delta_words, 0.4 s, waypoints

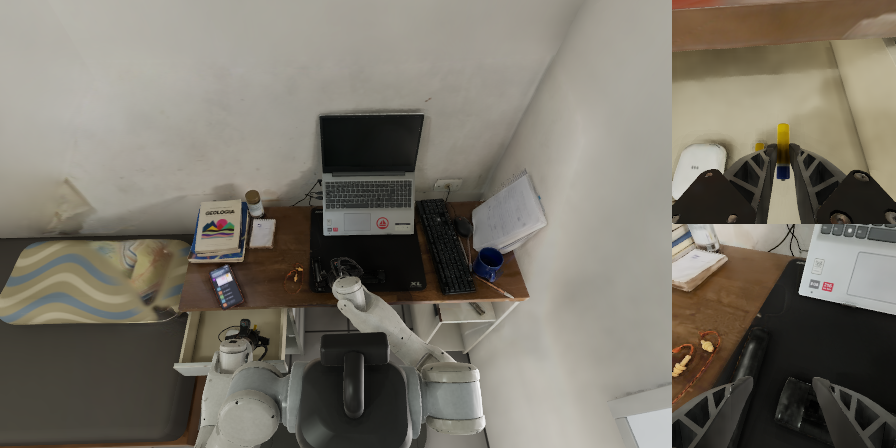R -17 1176 593, -25 68 69, 94 0 33, 53. L -300 1307 418, 4 81 59, 100 0 -6, 10. Camera 1239, 0 83 56, 100 0 0

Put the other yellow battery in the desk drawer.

R left 51 down 17 near 6 tipnear 1 cw 10 tipright 1 close 1 L left 1 down 49 away 1 tipnear 5 cw 1 close 10
